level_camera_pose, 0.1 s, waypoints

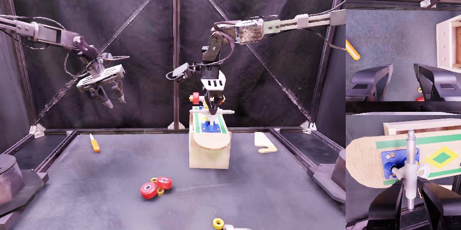R 117 214 639, 2 98 21, 6 -21 98, 16. L -186 212 705, 37 87 33, 93 -35 -12, 35. Camera 409, 0 34 94, 100 0 0
R529553410502598521506479598016 L453553426537587533593465488035

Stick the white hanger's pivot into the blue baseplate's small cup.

R529555409502598519507480598000 L453553426538586533593465487034
